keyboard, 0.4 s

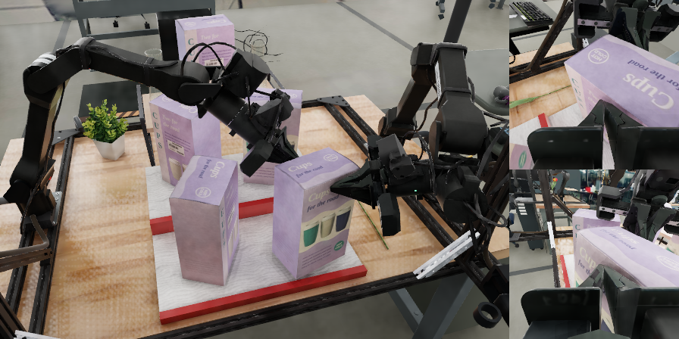R 147 436 503, -96 27 12, 9 -9 99, 0. L 83 442 584, 79 56 -26, -27 -6 -96, 0. Camera 671, 1 62 79, 100 -1 0

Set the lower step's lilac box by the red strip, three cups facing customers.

R> a3 f2 s6 i1 e1 j1 L> d4 f1 s3 k1 e1
